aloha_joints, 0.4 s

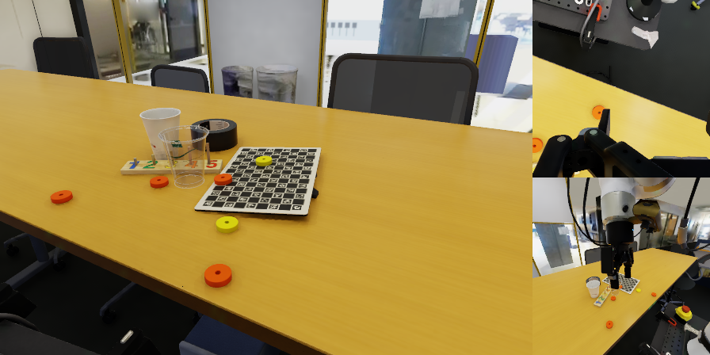R joints 14 -27 10 -132 17 96 4, 312 214 321, -24 15 -96, -24 95 21, 88. Camera -6 -369 332, 83 34 -44, 37 -93 -1
[0.252, -0.466, 0.167, -2.306, 0.291, 1.681, 0.061, 1.00]

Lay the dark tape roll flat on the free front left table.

[0.213, -0.264, 0.133, -2.117, 0.212, 1.709, 0.020, 1.00]
